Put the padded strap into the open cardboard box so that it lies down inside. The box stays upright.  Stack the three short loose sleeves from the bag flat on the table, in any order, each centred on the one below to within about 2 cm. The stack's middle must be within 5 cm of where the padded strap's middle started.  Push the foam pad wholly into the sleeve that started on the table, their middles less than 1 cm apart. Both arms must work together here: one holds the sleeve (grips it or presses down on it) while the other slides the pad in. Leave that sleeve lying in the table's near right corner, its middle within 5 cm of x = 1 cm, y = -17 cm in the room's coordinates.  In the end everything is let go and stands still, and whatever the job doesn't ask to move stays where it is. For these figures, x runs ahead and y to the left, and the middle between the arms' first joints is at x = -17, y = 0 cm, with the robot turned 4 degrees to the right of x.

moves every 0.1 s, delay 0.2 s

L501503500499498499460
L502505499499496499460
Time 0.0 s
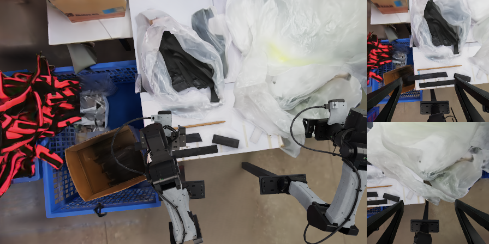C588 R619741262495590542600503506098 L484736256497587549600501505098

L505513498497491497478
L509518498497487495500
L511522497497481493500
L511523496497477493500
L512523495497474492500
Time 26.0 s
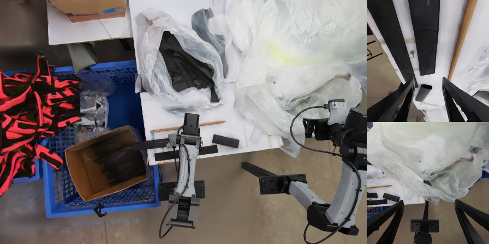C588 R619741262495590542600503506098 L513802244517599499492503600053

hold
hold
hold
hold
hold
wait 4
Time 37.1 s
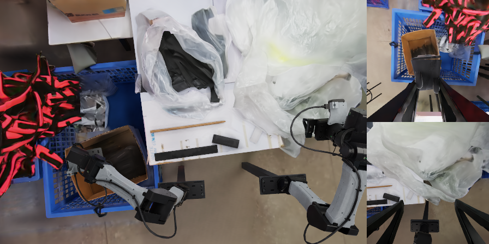C588 R619741262495590542600503506098 L405789221466594495480498598037

L479534481496498500490
L475539477496497499490
L484536481496498497490
L481533482497499499490
L475530483497499501490
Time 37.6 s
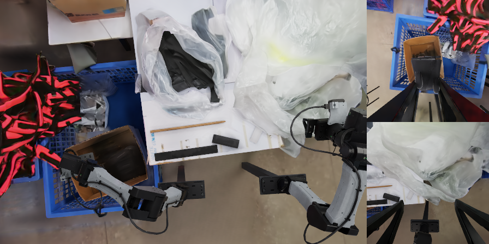C588 R619741262495590542600503506098 L395799214465593491475500597037

L471533479497498501490
L478528483497498500490
L477526484497498501490
L472526484498498503490
L467531480498498503490
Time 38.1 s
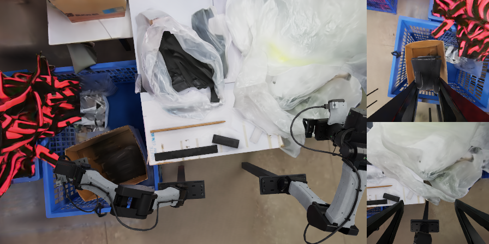C588 R619741262495590542600503506098 L386807209462592489472501596037

L478529482497498500490
L480531484497498500490
L477533486498499502490
L474537484498498502490
L479545482497498500490
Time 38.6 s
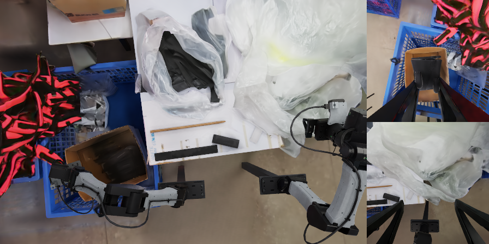C588 R619741262495590542600503506098 L374815204457589487469499595037

L481548484498498500490
L484547486
L489549488498499499490
L491551490
L494552491
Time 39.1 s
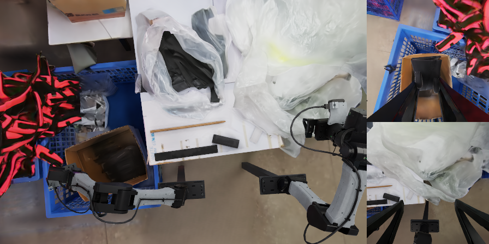C588 R619741262495590542600503506098 L365830200455588484466499594037

L497555492
L499555493
L500556493
L503543494
L504544494
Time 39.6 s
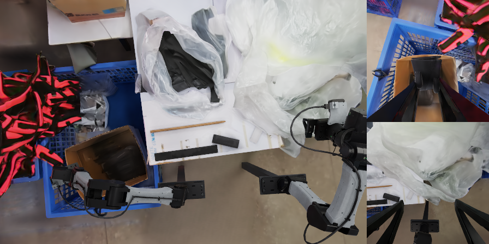C588 R619741262495590542600503506098 L362847199454587484465500594037

L501545495
L502553495
L508545494499500497490
L513546496499500496490
L511545498500500497490
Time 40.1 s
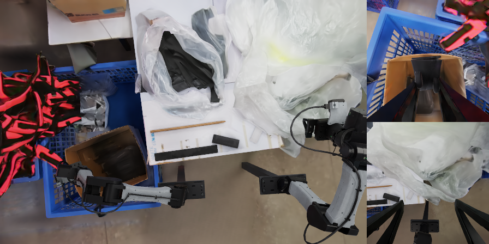C588 R619741262495590542600503506098 L362862198455588483466500594037

L512548499500500497490
L522552501501500494490
L528553505502500493490
L526547507503500494490
L530543510504500493490
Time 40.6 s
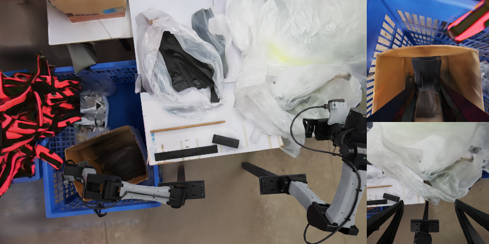C588 R619741262495590542600503506098 L366876198459589483466502594037

L534541515505500492490
L538540519505500492490
L545542522506500491490
L552544522506500489490
L558545520506500487490
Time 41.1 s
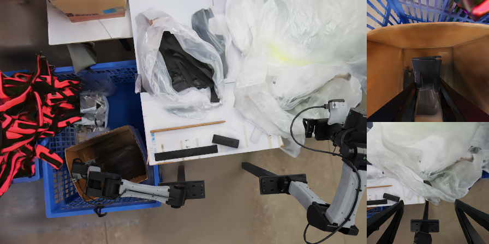C588 R619741262495590542600503506098 L373885201464592485465502594037

L550539514505500488490
L549537514505500489490
L549535516505499489490
L556539518505500488490
L550535515504500489490
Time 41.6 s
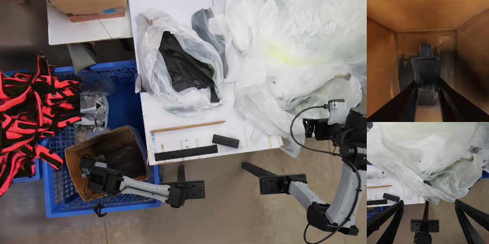C588 R619741262495590542600503506098 L385894206473596489465501594037

L551536513505500489490
L551535513505499489490
L557538515505499487490
L550533512504499489490
L550534512505499489490
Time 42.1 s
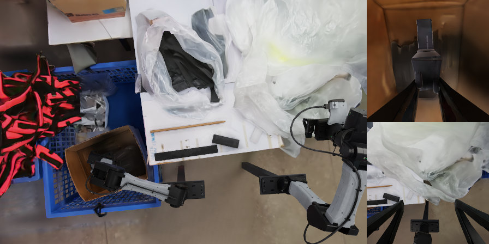C588 R619741262495590542600503506098 L397902211482598492466501594037

L550535512505499488490
L550536512505499488490
L549538513505499487490
L544535512505499488490
L539532511505499490490
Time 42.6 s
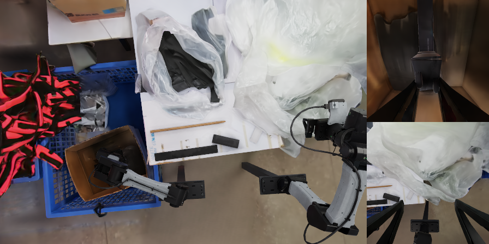C588 R619741262495590542600503506098 L410912215493600496466502594037

L539532509505499489490
L547535506505500487490
L553536505505501486490
L556535505505501485490
L556533506506501485490
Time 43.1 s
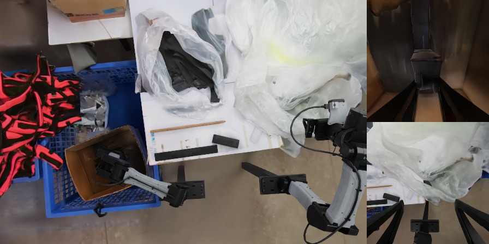C588 R619741262495590542600503506098 L408917217492600496464501593037

L557534505506501485490
L560535505506501484490
L562535505507501484490
L560533505507501485490
L554531504506501486490
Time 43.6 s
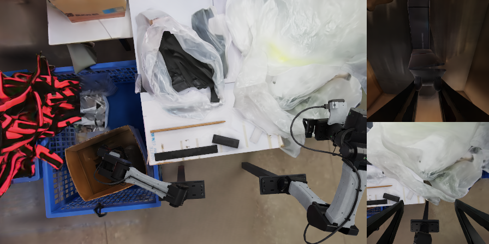C588 R619741262495590542600503506098 L410920218496600497464502593036

L542525502505501490490
L526517501503500494490
L517510502503500496490
L516509501502500497490
L520510499502500496490
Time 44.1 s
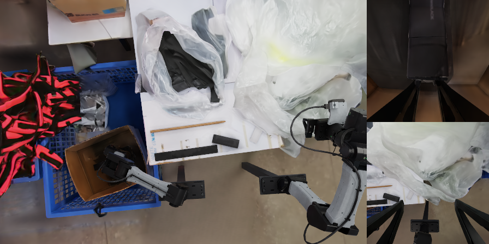C588 R619741262495590542600503506098 L419926219505600500465501594035

L521510499501500496490
L520509499501500496490
L517507498501500496490
L516506498500500496490
L515506498500500497490
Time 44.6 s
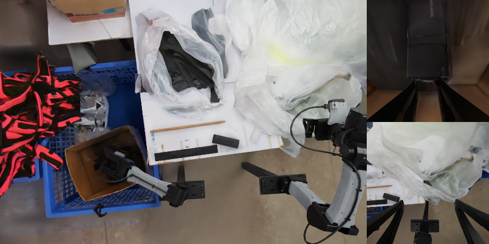C588 R619741262495590542600503506098 L420926219506600501465501594035

L514505498500500497490
L513505498500500497490
L513505499500500497490
L513505499500500497531
L513505498500500497531
L510503498500500498518
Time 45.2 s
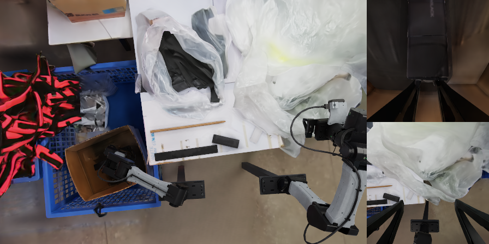C588 R619741262495590542600503506098 L421927219506600502465500594047

L493496501
L486494503
L486494503
L486493503
L486493503
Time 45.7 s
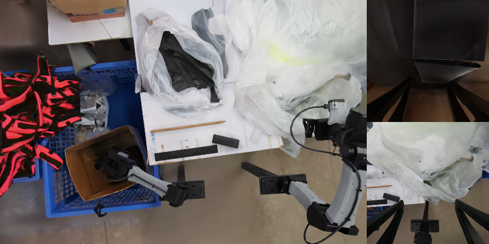C588 R619741262495590542600503506098 L427930217511599502465502594065

L486484502500500503500
L485474502500500503500
L483459502500500504500
L480450501499500506500
L483456499499500505500
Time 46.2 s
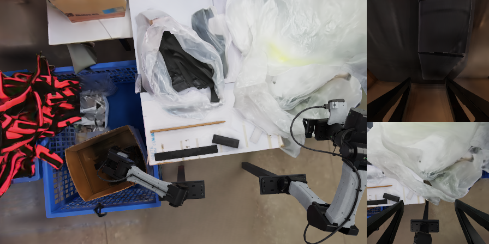C588 R619741262495590542600503506098 L427923218511599502465502594065

L485466498498500504500
L491483496498500502500
L496493495
L497497495
L496497496
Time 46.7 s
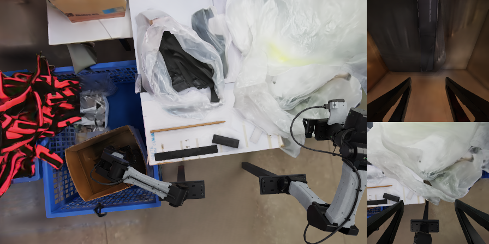C588 R619741262495590542600503506098 L423911219507600502465500594065

L495497496
L495497496
L496497497
L496497499
L497497500
L498498500
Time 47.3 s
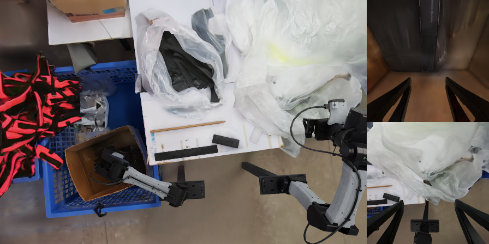C588 R619741262495590542600503506098 L422911218506600501465501594065

hold
hold
hold
L500495499
L499490499500500501500
L498477499500502502500
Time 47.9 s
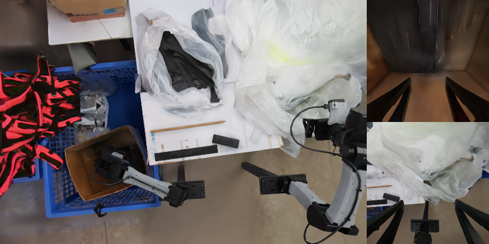C588 R619741262495590542600503506098 L422910218506600501465501594065

L496467499499503502500
L492453500500507504500
L490444501500511504500
L493438501500518503500
L496437501500522502500
